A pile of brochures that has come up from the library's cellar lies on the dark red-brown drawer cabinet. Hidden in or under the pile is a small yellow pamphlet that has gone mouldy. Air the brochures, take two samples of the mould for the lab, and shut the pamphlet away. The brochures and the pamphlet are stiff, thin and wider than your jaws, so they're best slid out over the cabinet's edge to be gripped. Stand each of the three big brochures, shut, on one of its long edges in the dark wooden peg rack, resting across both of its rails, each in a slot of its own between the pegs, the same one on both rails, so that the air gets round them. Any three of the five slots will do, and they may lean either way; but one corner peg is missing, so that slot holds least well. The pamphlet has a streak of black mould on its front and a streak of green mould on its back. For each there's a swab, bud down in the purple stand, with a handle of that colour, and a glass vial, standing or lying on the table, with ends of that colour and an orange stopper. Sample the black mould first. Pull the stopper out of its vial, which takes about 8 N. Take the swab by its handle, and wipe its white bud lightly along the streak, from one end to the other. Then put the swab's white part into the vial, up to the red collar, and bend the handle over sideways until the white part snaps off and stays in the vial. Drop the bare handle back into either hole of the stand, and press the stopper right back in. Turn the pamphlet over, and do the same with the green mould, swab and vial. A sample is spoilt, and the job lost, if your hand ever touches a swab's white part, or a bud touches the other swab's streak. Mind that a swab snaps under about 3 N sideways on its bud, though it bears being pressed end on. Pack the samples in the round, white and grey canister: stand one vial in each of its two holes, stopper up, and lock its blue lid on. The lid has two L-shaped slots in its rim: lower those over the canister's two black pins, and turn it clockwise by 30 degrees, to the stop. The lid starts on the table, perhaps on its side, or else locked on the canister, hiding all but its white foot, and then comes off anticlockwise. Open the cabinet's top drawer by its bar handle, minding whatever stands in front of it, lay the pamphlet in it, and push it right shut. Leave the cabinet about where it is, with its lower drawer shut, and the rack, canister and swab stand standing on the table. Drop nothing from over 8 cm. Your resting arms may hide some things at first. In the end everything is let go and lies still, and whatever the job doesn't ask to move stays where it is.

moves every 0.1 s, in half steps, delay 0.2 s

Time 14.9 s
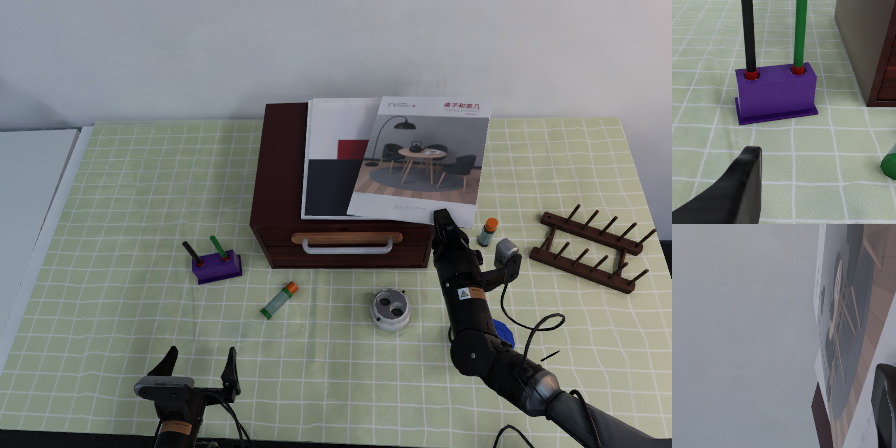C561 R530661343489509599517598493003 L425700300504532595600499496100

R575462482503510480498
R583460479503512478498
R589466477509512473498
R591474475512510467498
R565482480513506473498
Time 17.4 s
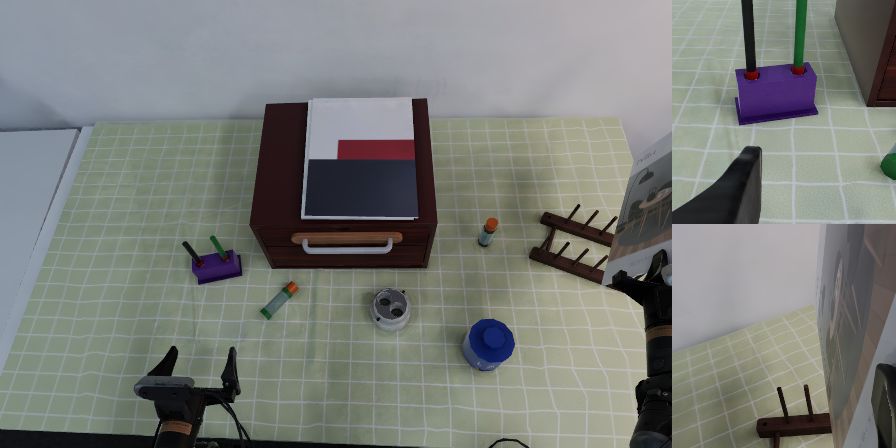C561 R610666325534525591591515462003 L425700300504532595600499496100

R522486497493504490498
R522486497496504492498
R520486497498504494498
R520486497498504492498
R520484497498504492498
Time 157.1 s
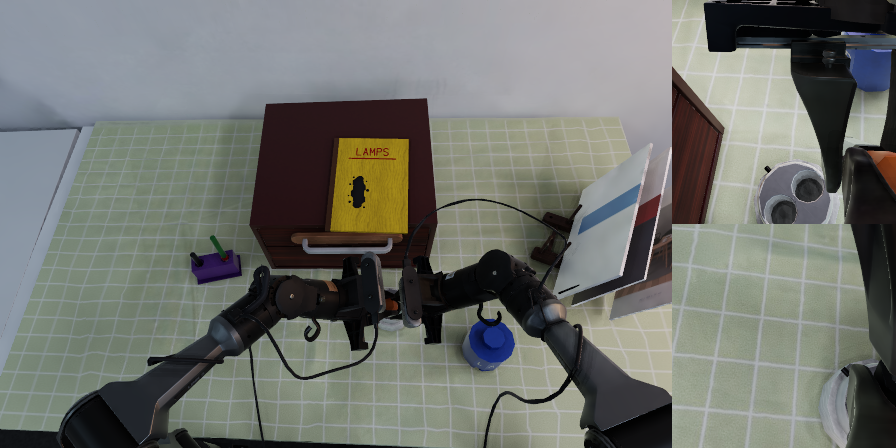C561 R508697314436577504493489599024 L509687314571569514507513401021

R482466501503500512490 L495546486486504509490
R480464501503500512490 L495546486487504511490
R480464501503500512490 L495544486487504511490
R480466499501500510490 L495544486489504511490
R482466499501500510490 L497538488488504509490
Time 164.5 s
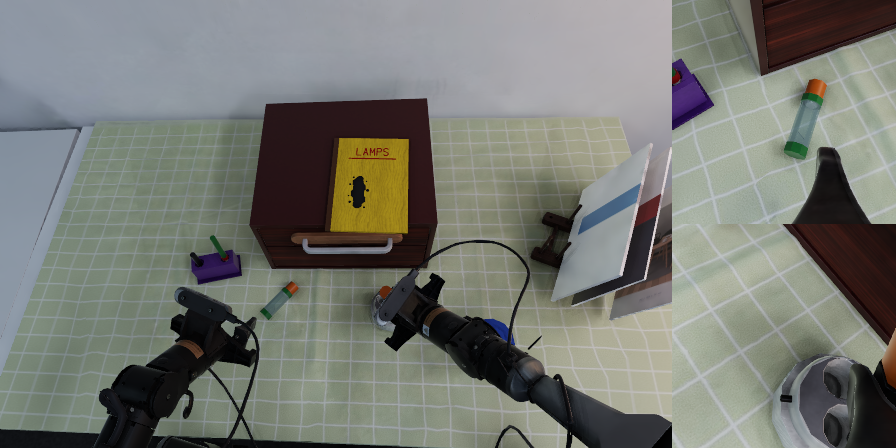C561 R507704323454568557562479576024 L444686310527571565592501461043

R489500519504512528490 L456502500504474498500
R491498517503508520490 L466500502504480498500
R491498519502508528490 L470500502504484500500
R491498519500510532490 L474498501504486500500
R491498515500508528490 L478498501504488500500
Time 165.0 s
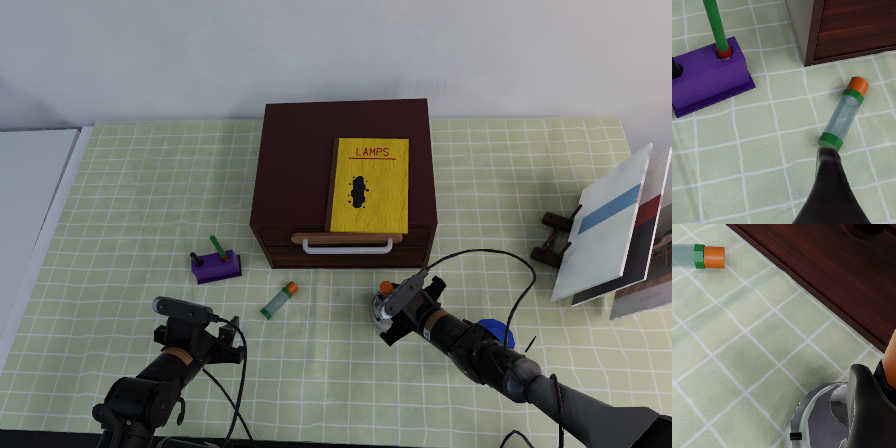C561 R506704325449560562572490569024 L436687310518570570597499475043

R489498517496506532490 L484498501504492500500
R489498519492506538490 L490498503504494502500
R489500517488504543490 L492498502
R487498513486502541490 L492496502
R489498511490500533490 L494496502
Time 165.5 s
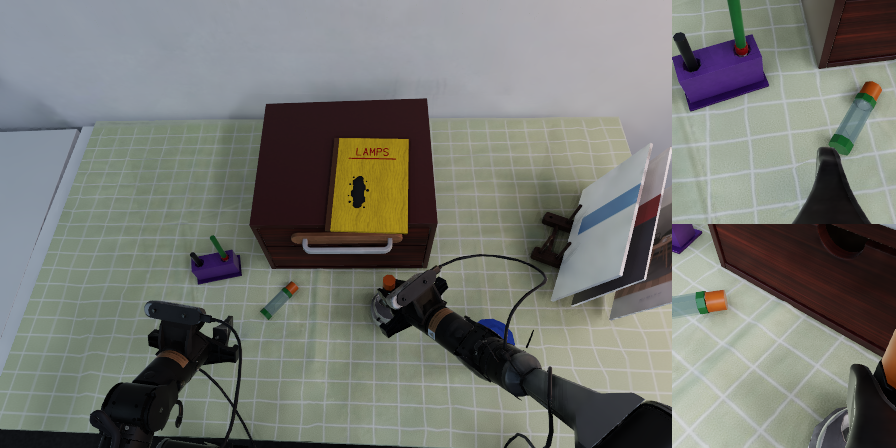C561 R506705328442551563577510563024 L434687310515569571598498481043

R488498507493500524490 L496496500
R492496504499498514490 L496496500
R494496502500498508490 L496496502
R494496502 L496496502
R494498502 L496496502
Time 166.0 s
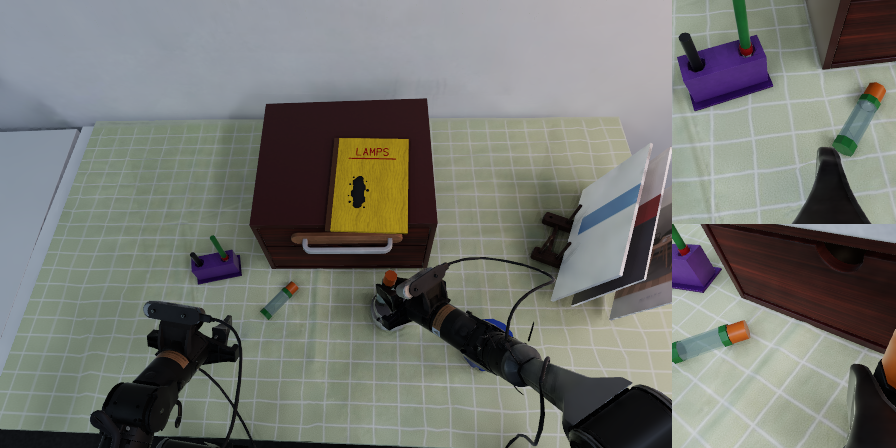C561 R505705330435545561576527560024 L433687310514568572598499482043

R494498502 L496498500
R494496502 L496496500
R494496502 L496496502
R494496502 L496496502
R494496502 L496498502
R494496502 L496498502
R494496502 L496496502
R496496502 L496498500
R496496502 L496498500
R498498500 L496498500
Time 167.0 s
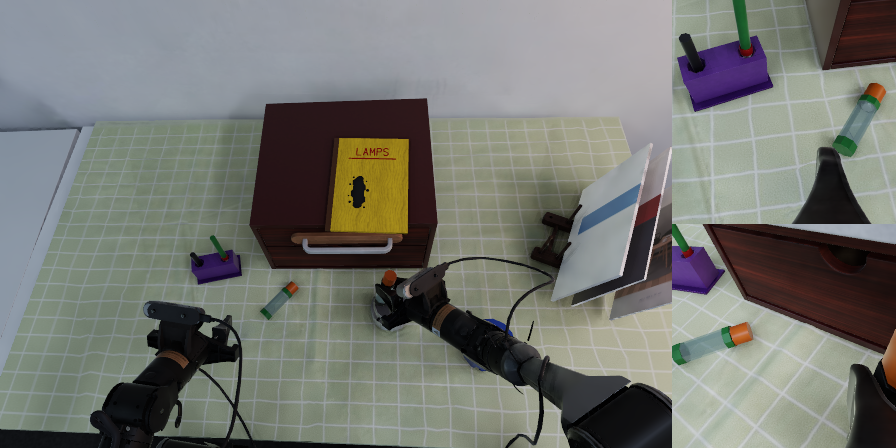C561 R505705330434544561575528560024 L433687310514568572598499482043

L496496502
L496496502
L496498500
L496498500
L496496502
L496496502
L496496500
L496496500
L496496502
L496496502
L496496500
R500504502 L496496500
R502508504 L496496502
R504516506500502500490 L496496502
R509524510 L496496500
R510526507 L496496500
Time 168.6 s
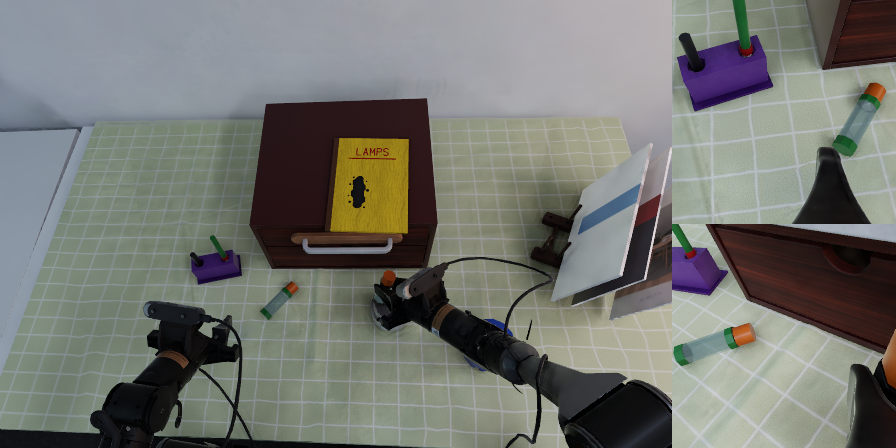C561 R504706330434544561574529561024 L433687310514568572598499482043

R510524505 L496496502
R508518502 L496496502
R506514502 L496496500
R506510502500500498490 L496496500
R508510500 L496496502
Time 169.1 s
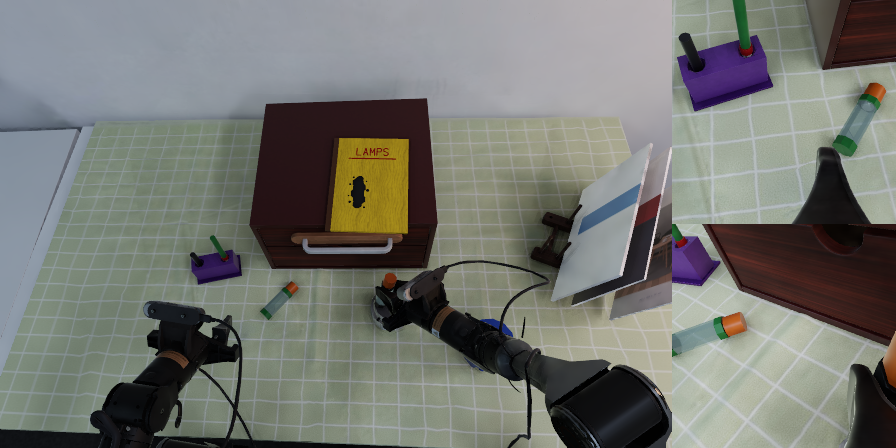C561 R505710331434544561574529561024 L433687310514568572598499482043

R510512501 L496496502
R510512503 L496496500
R512512503 L496496500
R512512505 L496496502
R514512505 L496498502
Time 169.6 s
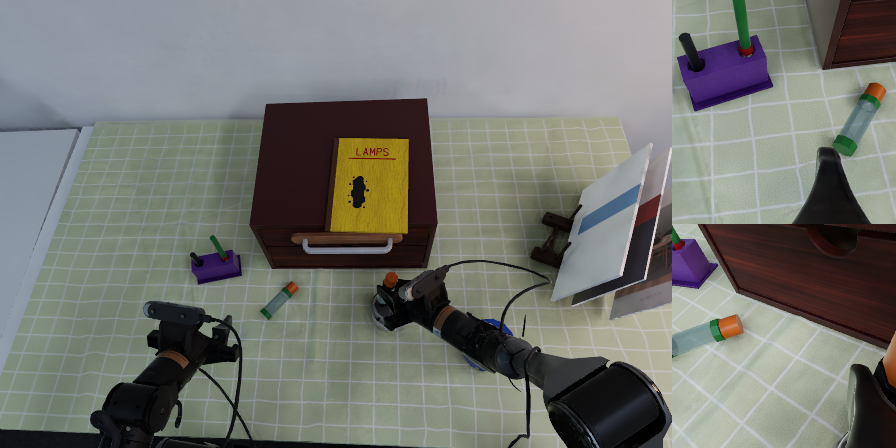C561 R505711332433543561574528561024 L433687310514568572598499482043

R514512507496502498490 L496498500
R512512505 L496496500
R510510505 L496496502
R506506504502502496490 L496498502
R504506502504502494490 L496496500
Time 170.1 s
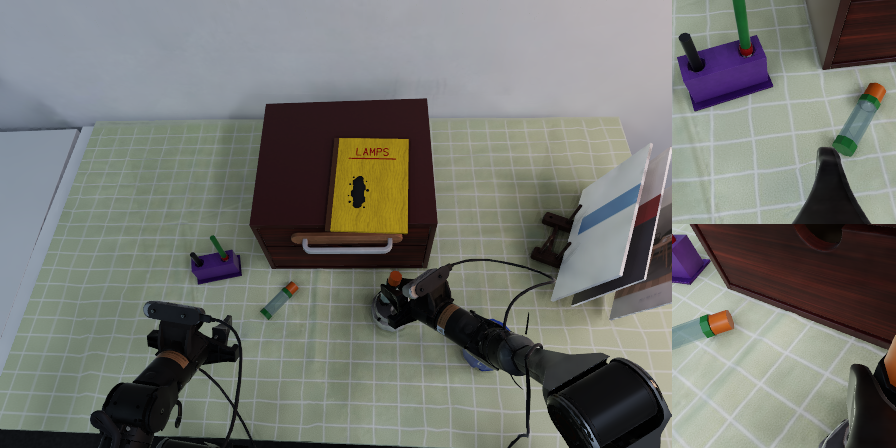C561 R507712333434544561574529560024 L433687310514568572598499482043

R498506500509502487490 L496496500
R496508496513502483490 L496498502
R494510494515502479490 L496498502
R494512492517502477490 L496496500
R494512492515502477490 L496496500
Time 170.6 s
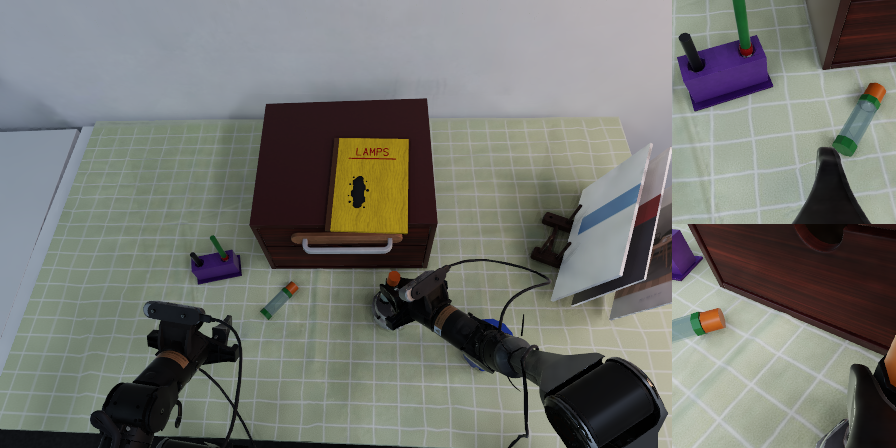C561 R507712333436544564576521562024 L433687310514568572598499482043

R494512492515502477490 L496498500
R496510492511502481490 L496496500
R498510494507502486490 L496496500
R502510496502502492490 L496498500
R502508496 L496498500
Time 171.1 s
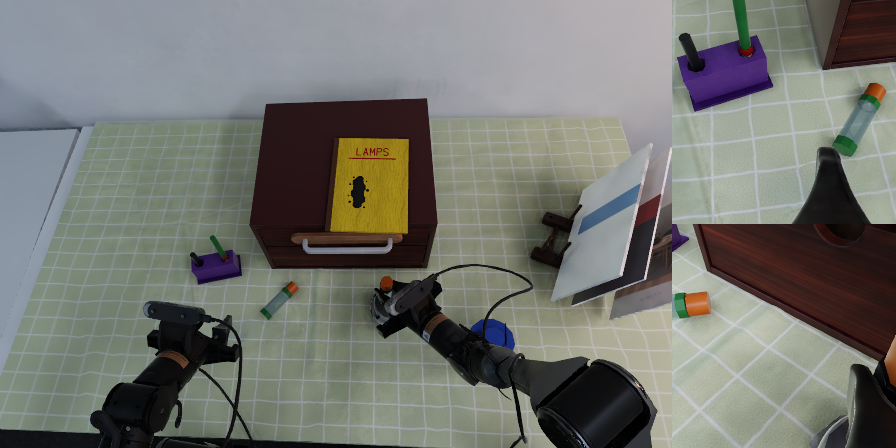C561 R504713332442544569578503563024 L433687310514568572598499482043

R504508496 L496496502
R504508496 L496496502
R504506498 L496498500
R502506498 L496498500
R502506498 L496498500
R502506498 L496496500
R502506498 L496496502
R502506498 L496496502
R502504498 L496496500
L496496500
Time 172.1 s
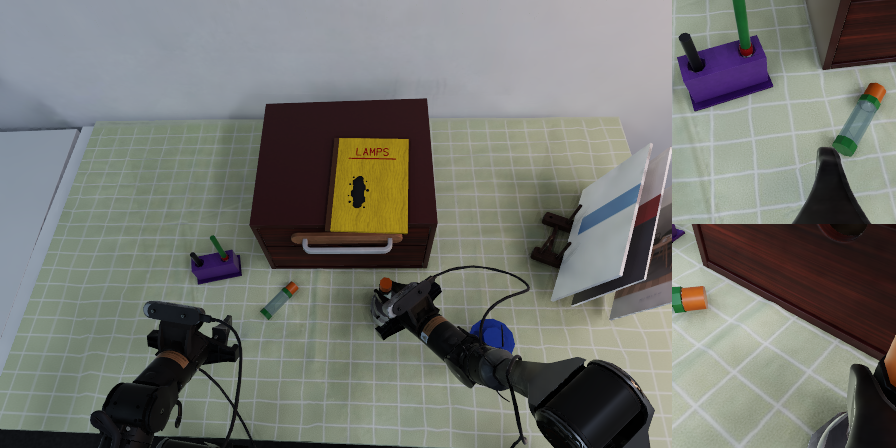C561 R504714331443544570578501563024 L433687310514568572598499482043

L496496502
L496498500
L496496500
L496496502
L496496502
L496498500
L496496500
L496496502
L496498502
L496498500
L496496500
L496496502
L496496502
R500504500 L502496504500498498540
R500506500 L508494508496496494540
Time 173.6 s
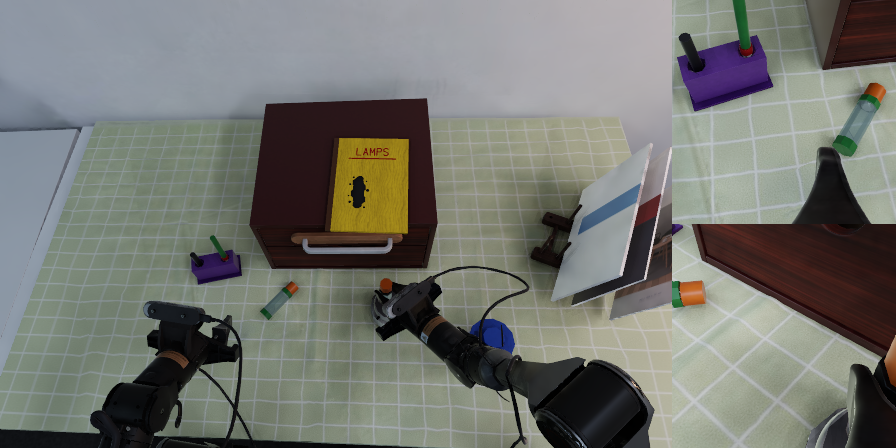C561 R505714331444545569578501563024 L433687310514568572598499482043

R500514500 L525488519489492485540
R500522500 L538486528483490479522
R500522500 L548484533478486473509
R500516500 L554484535474482471500
R500508502 L558484537472478469500
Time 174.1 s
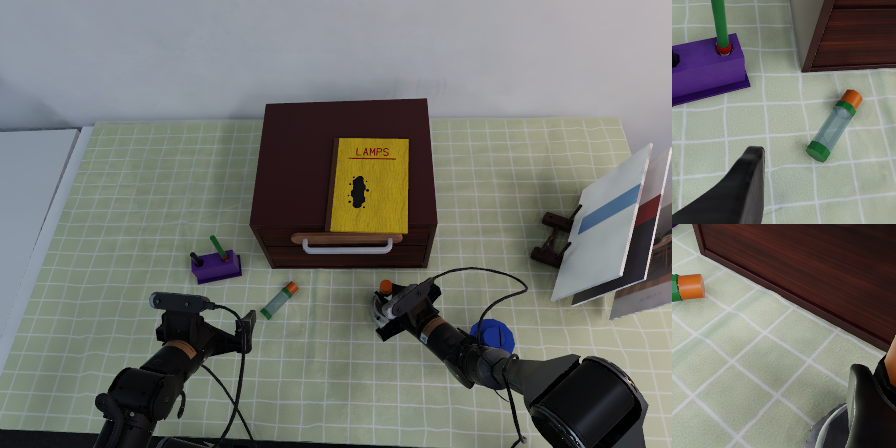C561 R505717331444546569578501563024 L439685313519571568598488485098

R500504502 L558484539472476471500
R500502502502500502521 L558484539472474471500
R500500502502500502521 L558484539474472473500
R500500500502500502516 L558484537474470473500
R502500498 L558486537475470475500
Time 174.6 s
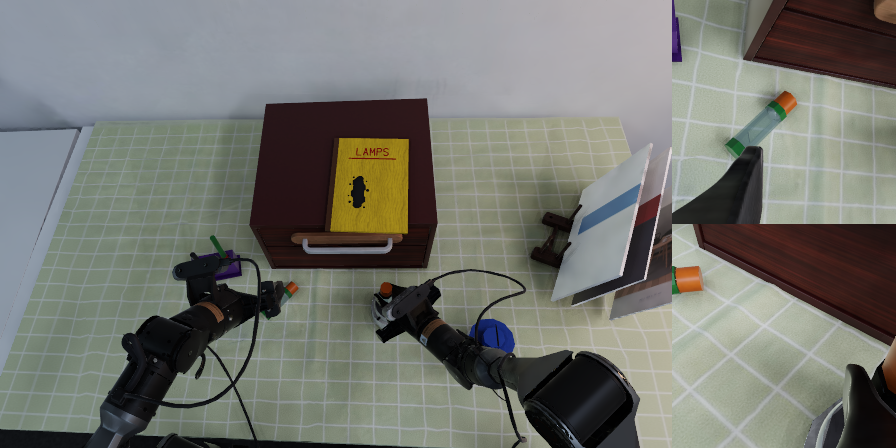C561 R505718331444546569578501563035 L451682320526578557594465504099

R511494487 L560488539477468475500
R519488479 L564490540477468477500
R534476468502502498500 L569496544479468479500
R546466463500504496500 L569502546479468481500
R540474470500504494500 L552504537485474487500
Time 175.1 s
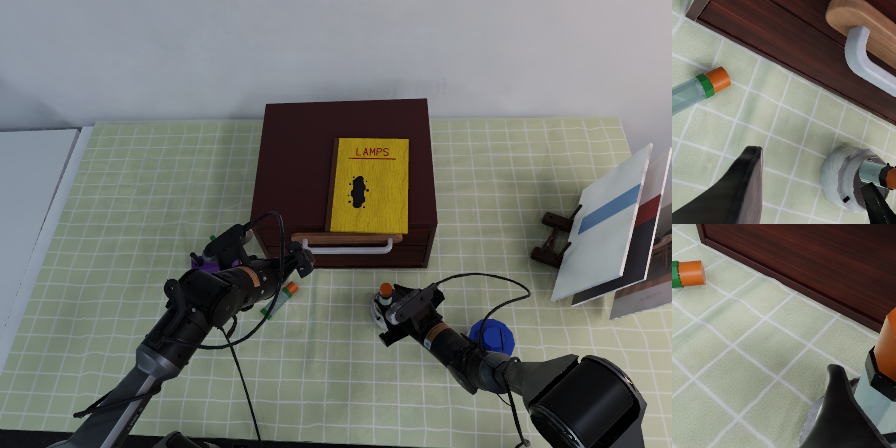C561 R507717328444546569578501563043 L466680329530582549582452531099

R553476473497508490500 L548506533487476489500
R567476474495512488500 L550506535489476489500
R573474474493514486500 L550506537489476489500
R577476474491516488500 L550506537489476489500
R581476473491518488500 L550506537491476488500
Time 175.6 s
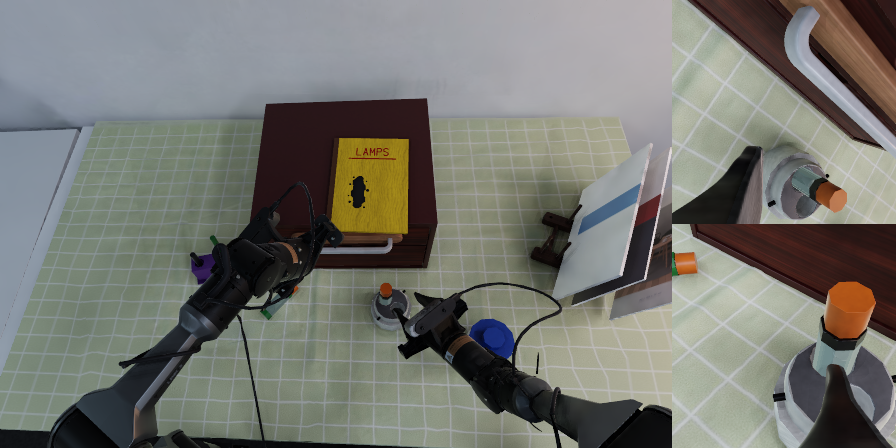C561 R516710321449549571580497560043 L478682336531583546568447550099

R585476473491518488500 L552506537491474488500
R557486481494512492500 L532504526496482494500
R555486479492514496500 L529504524496482494500
R565480476492516498500 L532504528496482494500
R575474474490520499500 L538504532495480490500
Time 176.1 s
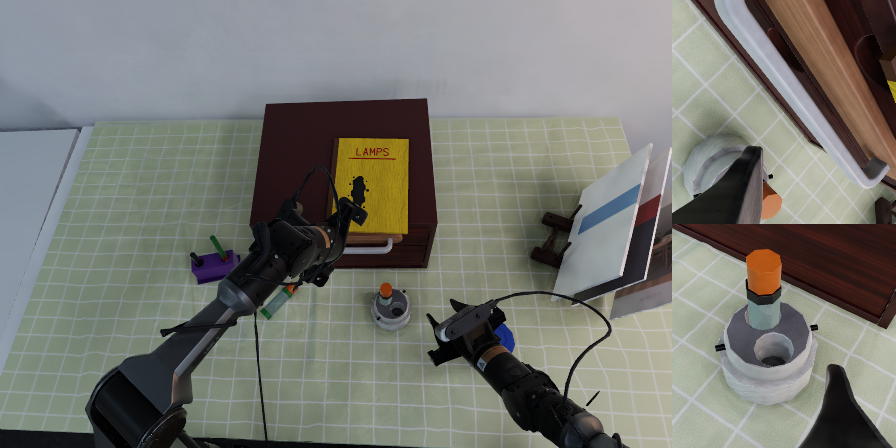C561 R531704316460556573586494551043 L489683343531583546554445563099

R579476472490522499500 L529506524496484492500
R581478471490524497500 L519504519498488496500
R583476473492526496500 L515500515500490498500
R557482483494520498500 L507498512500494500500
R555476485494522500500 L500500508
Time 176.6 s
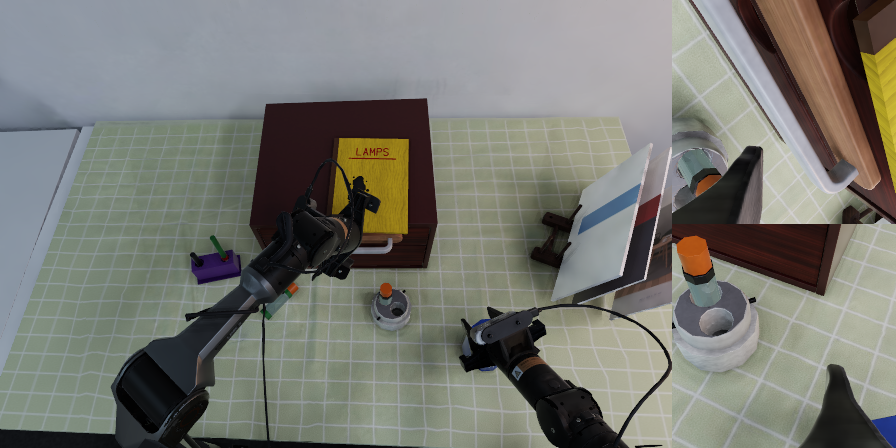C561 R546699311471560575592496538043 L496685347532583546543444571099

R561468485496526502500 L496500506
R567466482496528500500 L496500504
R547476487496520500500 L496500504
R537480490496516502500 L496500504
R536478492498516502500 L496500504
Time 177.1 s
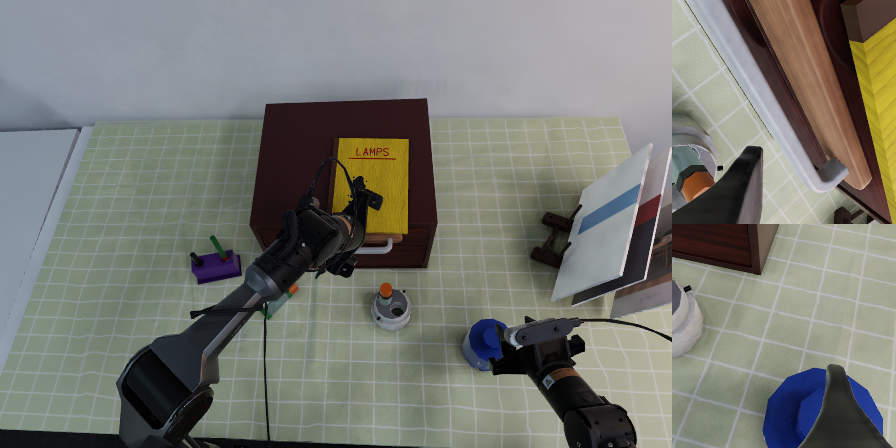C561 R558695307484564576597497522043 L497685348532583547541444571099

R534478492498516502500 L496500504
R528480494498514502500 L494500504
R524482495498510502500 L494500504
R520482497500508502500 L496500504
R512484499 L496500504
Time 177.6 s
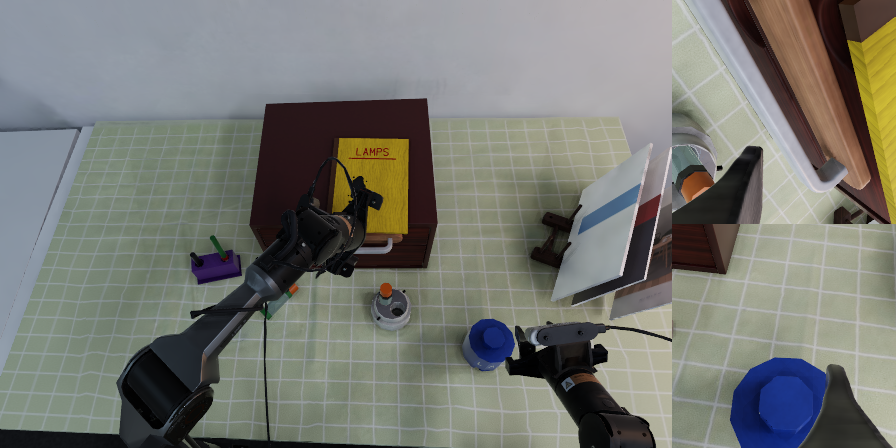C561 R565692304492565575599499512043 L497685348532582547541444571099

R512486499502506500500 L494500504
R514484499500508500500 L494500504
R518484499500510500500 L494502504
R518486499500510500500 L494502502
R514488501502506500500 L494500504
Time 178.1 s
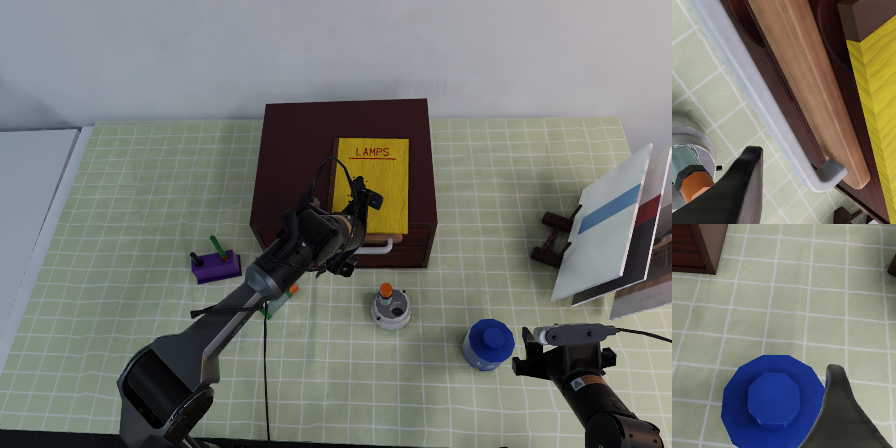C561 R567691303494566575600500509043 L497684348532582547541444571099

R508490502 L494502504
R504490504 L494502504
R504490504 L494502502
R504490504 L494500502
R502490504 L494500504
